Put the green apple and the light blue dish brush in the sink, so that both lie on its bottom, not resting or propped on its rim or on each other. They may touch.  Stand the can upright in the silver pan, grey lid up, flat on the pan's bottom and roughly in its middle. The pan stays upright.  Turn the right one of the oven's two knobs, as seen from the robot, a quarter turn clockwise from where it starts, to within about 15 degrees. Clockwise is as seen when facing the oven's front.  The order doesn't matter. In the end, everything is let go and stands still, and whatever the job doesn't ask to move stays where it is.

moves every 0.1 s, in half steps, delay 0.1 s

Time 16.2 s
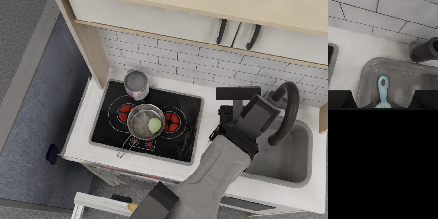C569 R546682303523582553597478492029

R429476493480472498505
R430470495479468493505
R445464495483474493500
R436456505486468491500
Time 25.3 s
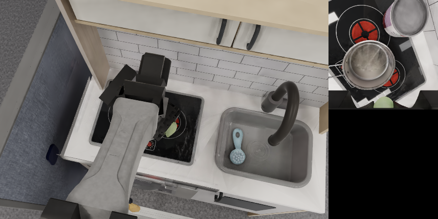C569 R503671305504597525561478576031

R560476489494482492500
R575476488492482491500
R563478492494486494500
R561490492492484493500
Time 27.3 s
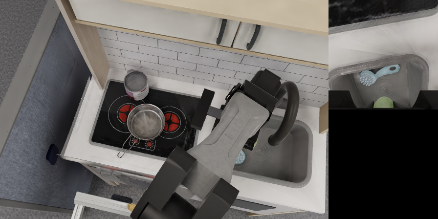C569 R554683300508600505537492593031

R524536505497496491500
R522536511499498489500
R522534509499498489500
R521532507499500489500
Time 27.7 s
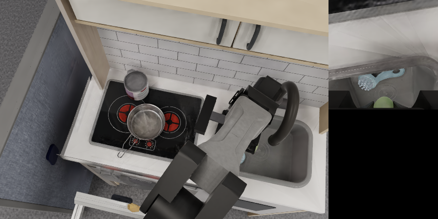C569 R556689299507600504535494593031

R522530505499500489500
R520524502499500489500
R518514503499500489500
R516512503499500491500
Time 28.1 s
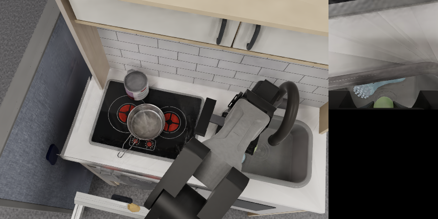C569 R556694300508600504535494593031

R516514503499500491500
R515518500499500491500
R513520500499500491500
R513516500499500491500
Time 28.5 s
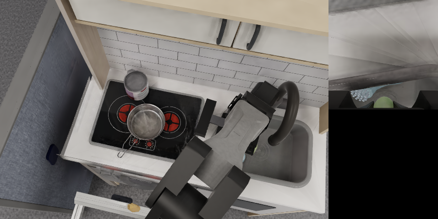C569 R557696300508600504535493594031

R514510502499500491500
R514504502499500491500
R512502502498500493500
R513502500496502492500
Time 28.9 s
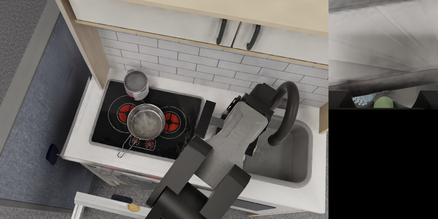C569 R557697300509600505535493594031

R513500500496502492500
R512500502498502493500
R511494505500500494500
R508492507
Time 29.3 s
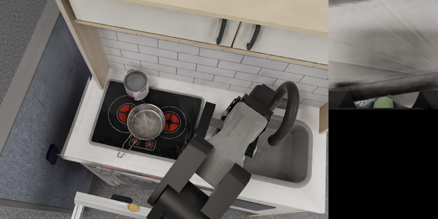C569 R557698299510600502535494594031

R506492508
R502494507
R500494506
R500494506
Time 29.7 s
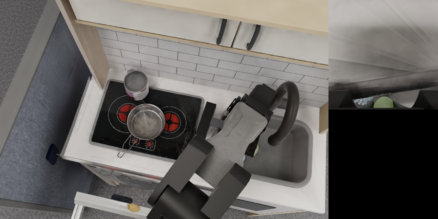C569 R558698299512599502535494594031

R501494504
R501496504
R499496502
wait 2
R500498500502500501515
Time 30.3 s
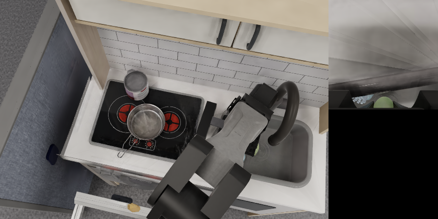C569 R559698300512599503535493594031

R500498500502500501515
R499498502502500501511
hold
hold
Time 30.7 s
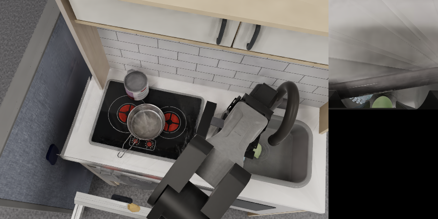C569 R559698300512599503535493594045

hold
hold
R489454503
R480408504
R461382505506506506500
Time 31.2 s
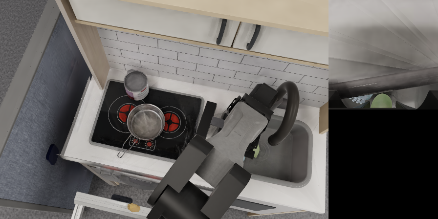C569 R559697300512599503535493594045

R443362507513512510500
R419382510522518517500
R402416505525524527500
R413458496517520526500
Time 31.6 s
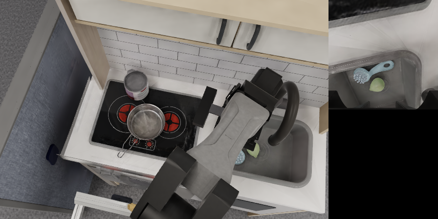C569 R554679303512599512539484591045

R406478487515522532507
R399480487516526534507
R413480490516522530500
R411464502523524528500
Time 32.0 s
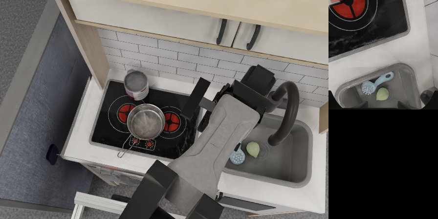C569 R543675303502598521550481584052

R409460509527526527500
R424470508522522524500
R421470517526522525505
R418470522532526527505
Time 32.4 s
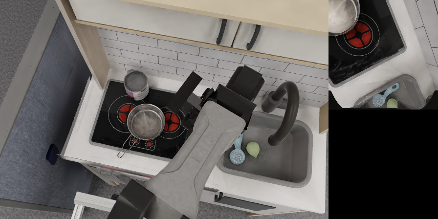C569 R533671303495595529560479577052

R428476515524522522500
R422472522528522523500
R420470534532526525500
R432480523524520522500
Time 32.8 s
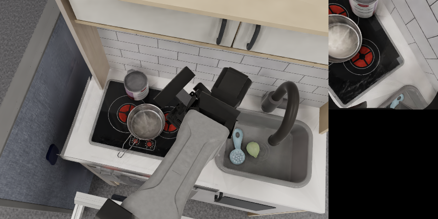C569 R522668306489590543571477567056

R426478529528522523506
R424478535532526525506
R433484525526522523500
R429480534528524523500
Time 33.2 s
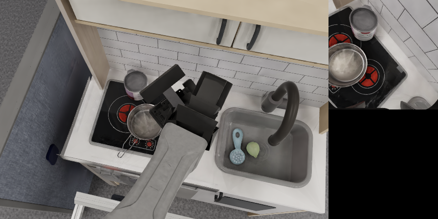C569 R511667309486583554580477556062

R427478540532526525500
R436482530526522523500
R430478535530524524505
R431476541533528527505
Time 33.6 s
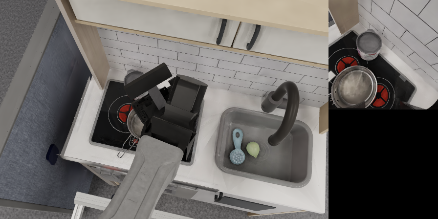C569 R501666313484574565587479545063

R442480530527522521500
R443482535528526523508
R456484541531530522508
R466486529526528518505
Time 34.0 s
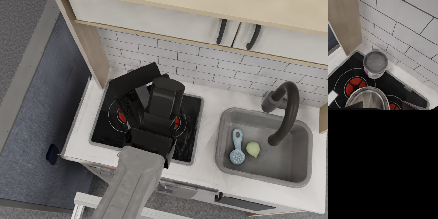C569 R492666318482565574592484536070

R471490533528526519500
R480490536528528517500
R483496534528528517500
R486498525519522514500
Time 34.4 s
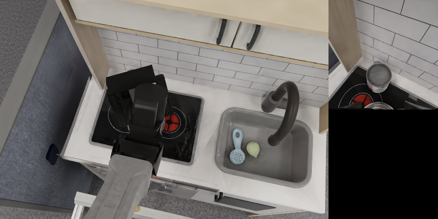C569 R485665323485552584597490523075

R492506520515518513500
R495516517511518512500
R491528510507516513500
R487532507505514512500
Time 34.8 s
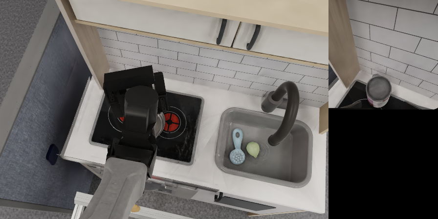C569 R483663327489542590599493515075

R489530507505514512500
R491526508505514510500
R492526506503514509500
R494524500500512506500
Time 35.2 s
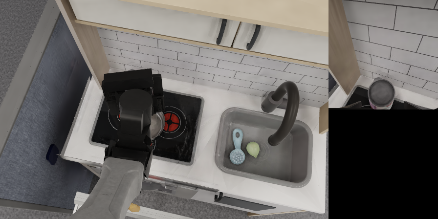C569 R481664329491538592599497511075

R497524495498508506500
R500524492496506505500
R501528490494506505500
R502532488492506504500
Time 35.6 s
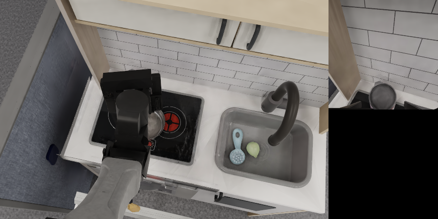C569 R480663331492534594600498509075

R502534488491506501500
R502530488491504501500
R500518494494502500500
R497506497
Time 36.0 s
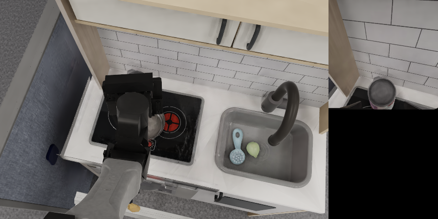C569 R481667330494537593600499506075

R496502499
R496502499
R499502497
hold
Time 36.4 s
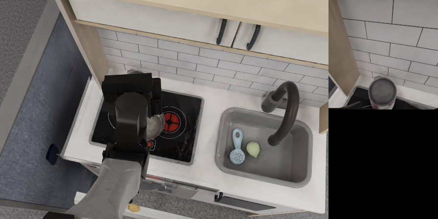C569 R481667330494537593600499506075

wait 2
R500514506
R500526513
R500534521
R501524532
R501498544511500499500
R501476557517500499500
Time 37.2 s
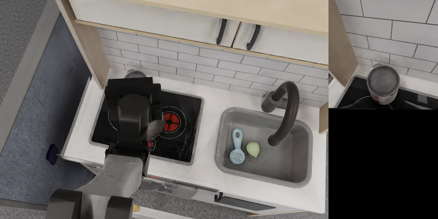C569 R480678329494545589600501506075

R502462555520500498500
R502460553520500498500
R503468545515500498500
R503472545515500498500
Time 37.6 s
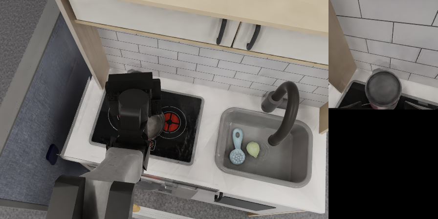C569 R480678332494543590600501507075

R502474540513500498500
R500474540513500498500
R498474539513500500500
R498476539513500500500
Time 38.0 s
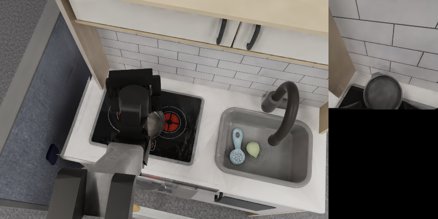C569 R480678335494543590600500507075

R499474535513500500500
R501474530513500500500
R502472528513500498500
R502470528513500498500
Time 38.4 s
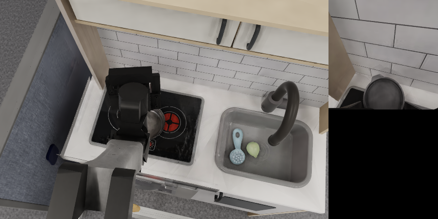C569 R480679337493543590600501507075

R502470526513500498500
R502470526513500498500
R501474523511500499500
R502482515509500499500
R500492506
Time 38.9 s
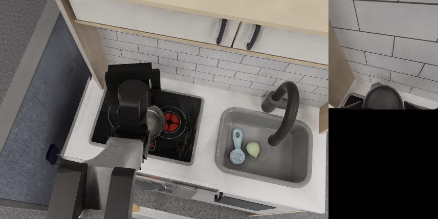C569 R480676339494539592600500507075

hold
R501506498
R499506496
R499506496
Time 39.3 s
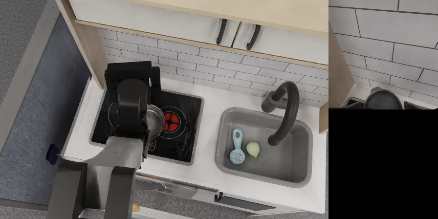C569 R480675341494537593600499507075

R501504496
R499504496
R499504496
R499504496
R501504496
R499504496
R501504496
R499504497
R499504497
R501504496
R499504496
R499504497
R501502498
hold
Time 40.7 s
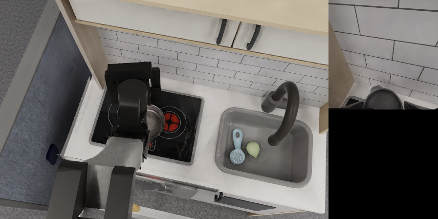C569 R480675340494537593600500507075

hold
R501500498498500499472
R500500500497500501472
R500502500497500501485
R500500500497500501488
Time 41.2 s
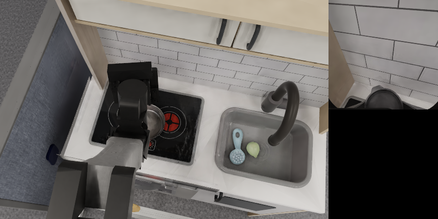C569 R480675340494537593600500507060

R500500500498500499488
R500500500498500499488
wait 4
R501474498
R501448498
R500432494
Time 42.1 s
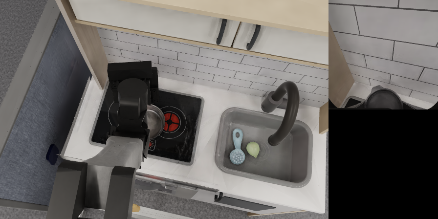C569 R480675340494539592600500507060

R502416492
R508416488511500499490
R511426478511500499490
R517442459511500499490
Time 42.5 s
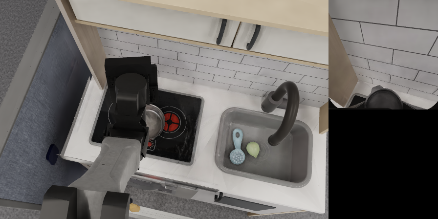C569 R480668337494542591600500507060

R520460437509500499490
R526476422
R524482422506498500490
R519482426508494500490
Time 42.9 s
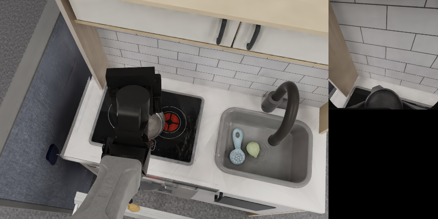C569 R483664328496541591600500504060

R516484428509492499490
R510490440509492499490
R505496456509492499490
R499504477509492499490
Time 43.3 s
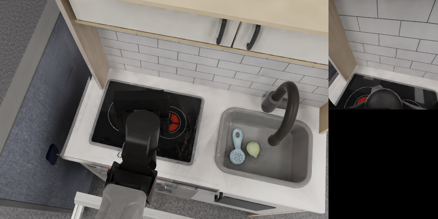C569 R486664316497542591600501503060

R497506489511492497490
R497506501514492496490
R501506511516494497490
R503500516518494497490
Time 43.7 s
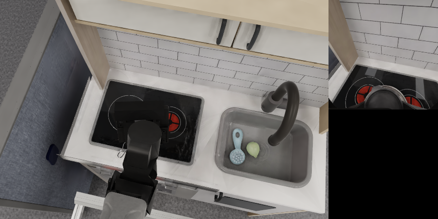C569 R486669312495544590600502504060

R502504513516496497490
R502502513518496497490
R504500514518496497490
R504500514516496497490
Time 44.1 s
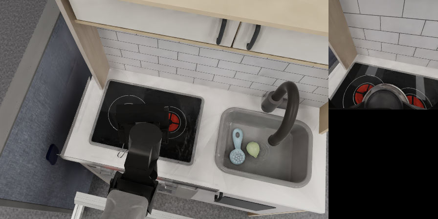C569 R486673313495544590600502505060

R504496514516496497490
R504496514516496497490
R503502511514496496490
R502504507513496498490
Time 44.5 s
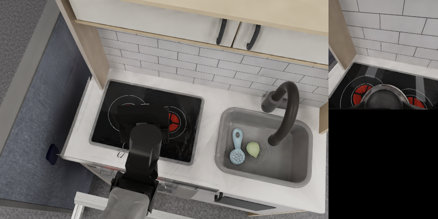C569 R486674314495542590600501505060

R501502504511496497490
R500502500509496499490
R501502498506496500490
R499502497504496499490
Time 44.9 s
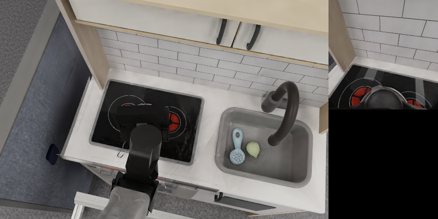C569 R486674315496540592600500505060

R499502497504496499490
R499502497504496499490
hold
hold
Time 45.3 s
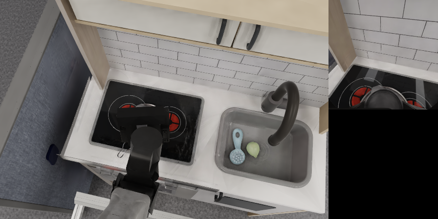C569 R486674315495538592600500506060

hold
hold
hold
R500500500500500500516
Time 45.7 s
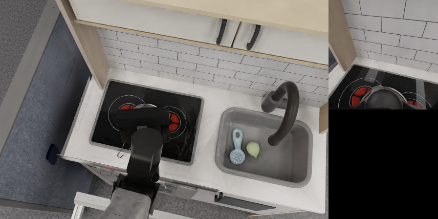C569 R486674315494537593600500507060

R500500500500500500516
R500500500500500500514
R501496503
R503494503
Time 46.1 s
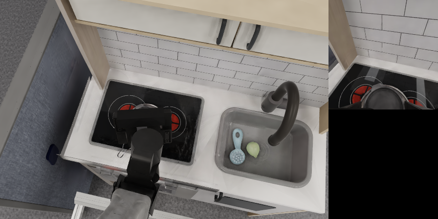C569 R486675314494538592600500507075

R501494503
R501494503
R504484493
R507472485
R507456471
R506440460
R503450449495492490494
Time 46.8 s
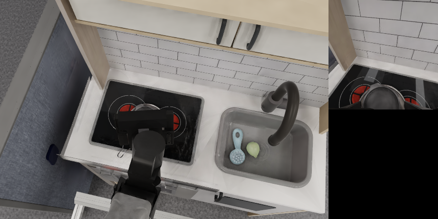C569 R487671312495537593600500506075

R503472442486484483494
R502500434477476474493
R501512429470472468500
R501510429470468463489
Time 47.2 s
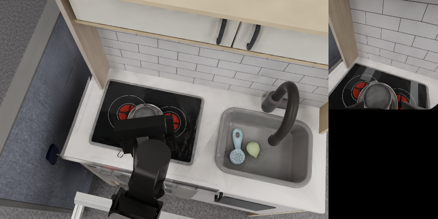C569 R490665305493539592599490512063

R504500434473466460500
R507492437475464459488
R508488440476464457500
R507488437476464457488
